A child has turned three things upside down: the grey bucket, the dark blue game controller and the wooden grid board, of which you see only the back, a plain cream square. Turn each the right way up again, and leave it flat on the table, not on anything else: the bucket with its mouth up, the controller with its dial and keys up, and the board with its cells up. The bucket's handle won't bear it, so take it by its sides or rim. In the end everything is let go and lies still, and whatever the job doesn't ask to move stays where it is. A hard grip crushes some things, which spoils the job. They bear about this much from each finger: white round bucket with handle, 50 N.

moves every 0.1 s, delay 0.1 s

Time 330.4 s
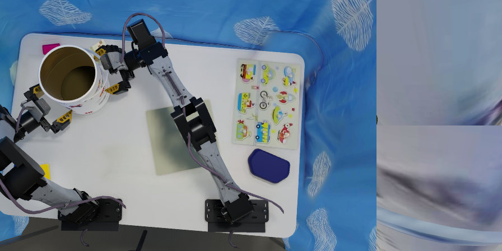C583 R431824330411529466463494593093 L401823314574526562563505423093

R524501511497506494500 L485501481495495509500
R532499509492510492500 L497499472491493506500
R538496504487512491500 L506493466487491504500
R539484501486513491495 L513488468486490502494
R537473501487514492495 L515488471484490501494
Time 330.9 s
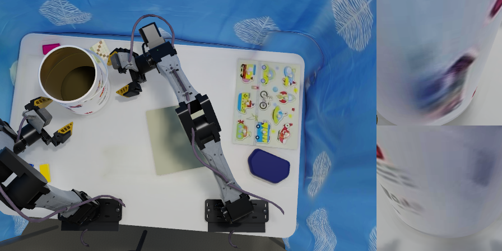C583 R442831330412536470472513595092 L403824303568536563569497428091

R537473500487514492495 L521491473483490499495
R537478499485515491500 L524493476482490498500
R538483498484515491500 L527495478481490497500
R538486497484516490500 L529497481481491497500
R538485496485516491494 L530500483480491496495
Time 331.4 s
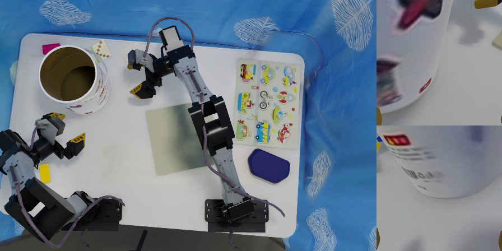C583 R454828328412540476489534594087 L414822293564546562575482436087

R537483495485516491494 L530501485480490496495
R537482495485516491495 L528503487479490496495
R537483494485516491500 L527504488479489495500
R537484492485516491500 L525505491479488495500
R537485492485517490500 L525504492479488495500
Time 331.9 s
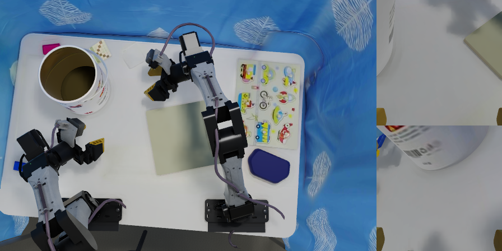C583 R468826324413547483512553584080 L429823287564555554576464446080

R537485491485517490495 L524503495479487496495
R537486490484517490495 L523503496479487496495
R537487490484517491500 L522502499479486496500
R537489490485517491500 L521501501479485496500
R537490489485517491500 L522499504480485496500
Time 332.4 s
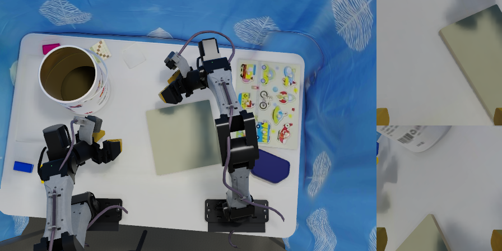C583 R483823320417555489537569563076 L444824284566563541575444465076

R537491488485517490500 L522497507481485497500
R537493488485517490500 L523495512482485497500
R537495488486517490500 L524492518483485497500
R536498487485518490500 L525490525484484498500
R537501486485518490500 L525490528484484498500
